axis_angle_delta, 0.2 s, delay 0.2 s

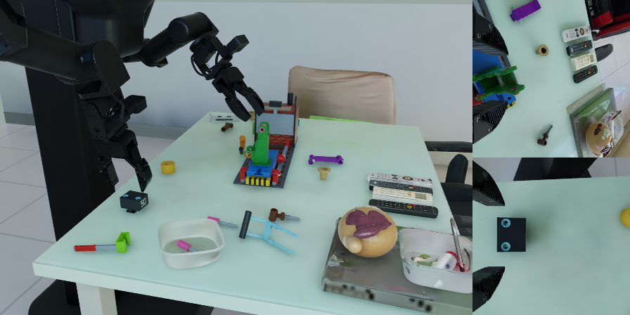R 103 -217 76, 2 26 -97, 100 -9 0, 81. L 344 104 192, 67 -24 -70, -34 -94 0, 62. Camera 648 -1114 556, -26 89 -37, 96 28 0

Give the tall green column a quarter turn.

right position: -0.2 0.1 0.0; rotation: 0.26 0.96 0.06 0.3; gripper: 8.2
left position: -1.1 -1.5 -0.5; rotation: -0.03 0.04 1.00 16.6; gripper: 6.3
